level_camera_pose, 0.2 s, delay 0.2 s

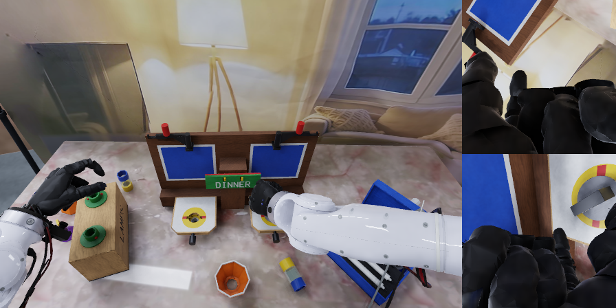R 113 612 409, 27 94 19, 56 1 -83, 47, tips -25 -123 182, -21 -181 187, -18 -134 104, -4 -136 98, 14 -135 95. L -302 451 379, 92 -1 38, -38 0 92, 24, tips 11 137 194, 11 171 182, 1 131 108, 14 131 99, 30 132 94. Camera 723, 0 70 71, 100 0 0
R528653352527594519556501417047t500500500i500500500m500500500r500500500l500500500 L425613345592499538462500592024t500500500i500500500m500500500r500500500l500500500

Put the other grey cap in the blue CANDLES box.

R531657353528594519556500417049 L425613345592499538462500592025t501499500i500499500
